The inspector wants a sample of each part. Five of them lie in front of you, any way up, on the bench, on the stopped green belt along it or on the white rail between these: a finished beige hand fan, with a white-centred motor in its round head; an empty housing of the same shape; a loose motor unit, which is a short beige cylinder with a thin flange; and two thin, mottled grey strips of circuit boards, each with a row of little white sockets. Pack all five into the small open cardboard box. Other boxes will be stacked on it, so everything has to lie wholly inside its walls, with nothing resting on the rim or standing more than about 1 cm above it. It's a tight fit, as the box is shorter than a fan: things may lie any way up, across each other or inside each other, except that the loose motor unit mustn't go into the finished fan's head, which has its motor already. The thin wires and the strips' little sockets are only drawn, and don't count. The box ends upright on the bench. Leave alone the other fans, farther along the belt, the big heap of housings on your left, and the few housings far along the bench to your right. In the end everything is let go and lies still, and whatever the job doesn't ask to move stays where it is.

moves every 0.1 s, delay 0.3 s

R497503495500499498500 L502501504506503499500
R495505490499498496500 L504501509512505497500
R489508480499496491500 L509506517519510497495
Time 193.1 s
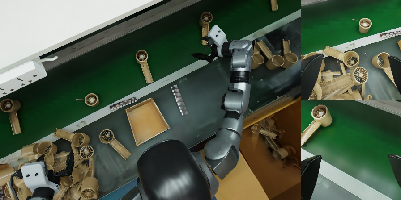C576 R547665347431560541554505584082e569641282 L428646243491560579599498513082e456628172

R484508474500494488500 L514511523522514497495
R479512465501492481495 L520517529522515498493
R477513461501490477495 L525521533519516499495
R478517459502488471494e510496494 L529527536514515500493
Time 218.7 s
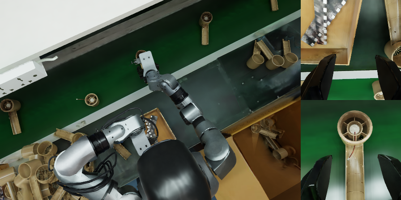C576 R494688338477567570595500531056e537659278 L480678260492600496413491451050e448620236

L478511487492488484500
L486507491494490487500
L494503496497495492500
L498501498499497496500
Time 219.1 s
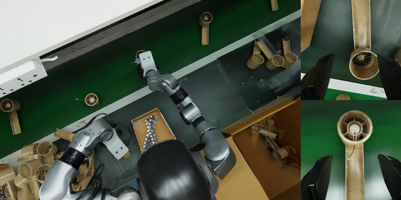C576 R494688338477567570595500531056e537659278 L463683253508598485426496432054e440623221

hold
L502500499
hold
hold
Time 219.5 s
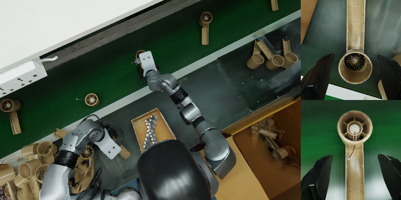C576 R494688338477567570595500531056e537659278 L460684251517597482430499428054e440625219

L502512497
L504524495
L503534494
L503536495
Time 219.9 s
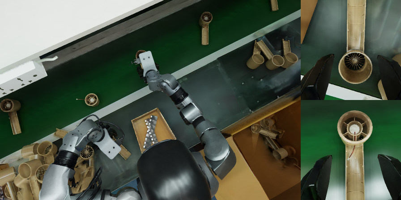C576 R494688338477567570595500531056e537659278 L461685251518597483431500427054e439626219

L501529497
L500522499
L498512500
L498506499
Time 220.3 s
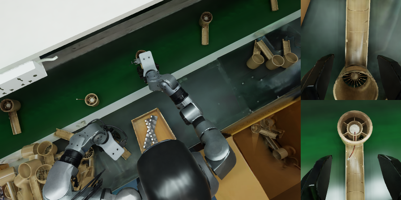C576 R494688338477567570595500531056e537659278 L462695249519596482431500428054e439629221

L499502499
L499502499
hold
L500501499
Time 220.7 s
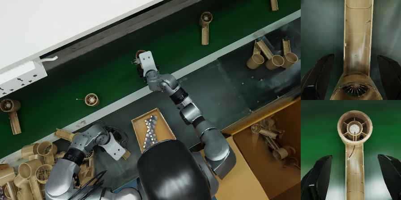C576 R494688338477567570595500531056e537659278 L462699249519597483431500428054e439631222

L500501498
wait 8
L500500500499499500460
L500500500499499500460
L500500500500499500460
L500500500500500499468
L500500500500500499468
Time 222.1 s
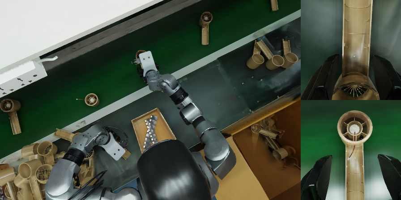C576 R494688338477567570595500531056e537659278 L462699249518597482431500427036e439631222

L500500500500500500468
L501489500
L501479500
L513461505499497498490
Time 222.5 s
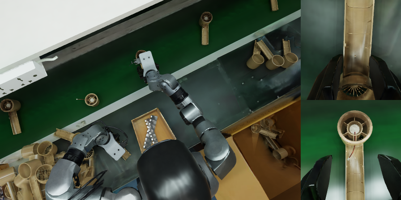C576 R494688338477567570595500531056e537659278 L462699249519597482431500428032e439631222

L525450509499495495490
L544453515498490493490
L557462517496487491490
L566475520496485490490
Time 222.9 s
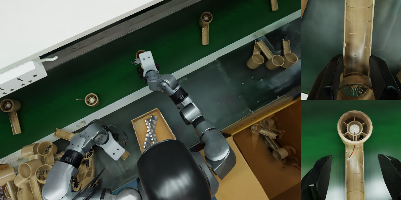C576 R494688338477567570595500531056e537659278 L463691250518597482432499426032e440628221

L566482522496483490490e513502537
L559489521497484491490e514506535
L552491521499485492490
L536492517500488495490
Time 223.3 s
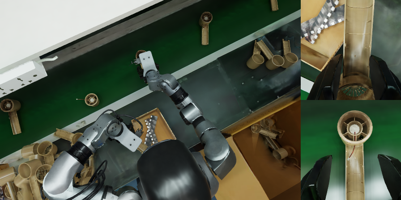C576 R494688338477567570595500531056e537659278 L482680256528594482443501418032e442623228

L526494513500491496490
L514494509501495497490
L507495506501498498490
L503495503
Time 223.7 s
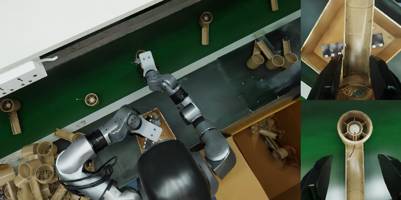C576 R494688338477567570595500531056e537659278 L498678262537591483456502410032e447625239

L503496503
L503496502
L503496502
L503496502
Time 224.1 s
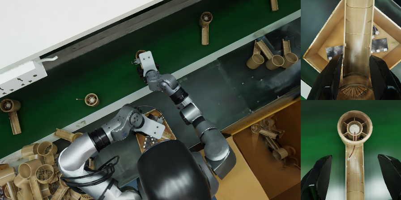C576 R494688338477567570595500531056e537659278 L500678263539591484458502409032e449625240

L503495502
L503495502
L502496502
L502497502
L502497502
L502497502
L501497501
L501497501
L501498501
L501498501
L501498501
L501498501
L501498501
L501498501
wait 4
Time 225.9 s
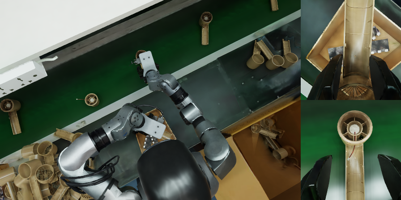C576 R494688338477567570595500531056e537659278 L501677263540591485458503409032e449625240

L501508500500499499490
L502517501
L499525502
L495527503500499503490
R499510505 L494528503502500505490
R498520511 L495528502503500506490
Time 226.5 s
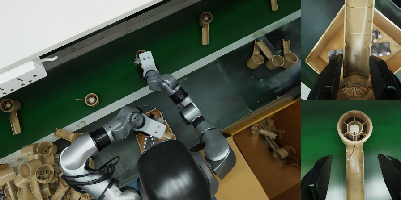C576 R494688338477567570595500531056e537659278 L502680263542590485459503409032e449627241

R499528515 L496529501503500507490
R497529516 L496529501503499507490
R498525513 L496526501502500507490
R499519510 L495522501502500506490
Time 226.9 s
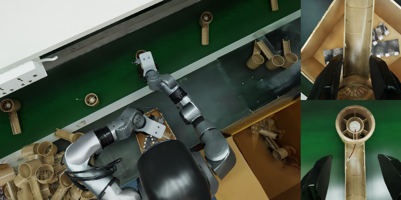C576 R493693339476568569595501531056e536658278 L502688264538591486459504409032e450631243

R500510506 L496514500502500504490e501510501
R500504503 L496508500e499508499
R499499502 L497504500
R497497501 L497503500
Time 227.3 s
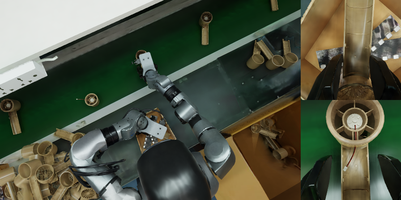C576 R493702343477568569595502530056e532655279 L501696264533594489459503409032e452634245

R497496501 L497503500
R497496501 L497503500
R497496501 L497503500
R498497501 L497503500
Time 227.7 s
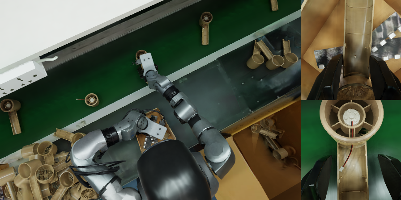C576 R494703343477568569595501530056e531654279 L501697264532594489459503409032e452635245

R498498500 L497503500
R498498500 L497502500
R498498501 L498502500
R499499500 L498502500
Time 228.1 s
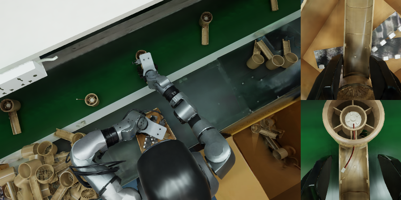C576 R493702344477568570595502530056e531654279 L501697264532594489459504409032e452635244

R499499500 L498502500
R498497501 L498502500
R499498501 L498502500
L498502500
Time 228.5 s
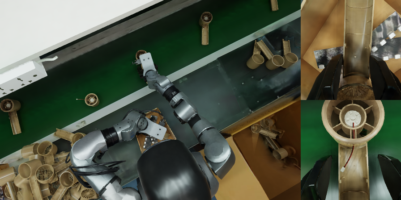C576 R493702343477568570595502530056e531654279 L501697264532594490458504409032e452636244

L498502500
R499498501 L498502500
R499498501 L498502500
R498498501 L497502499
R498498501 L495502499
R498497501 L495502499499499501514
R497497501 L496502499499499501511
R497497501 L496502499499499502509
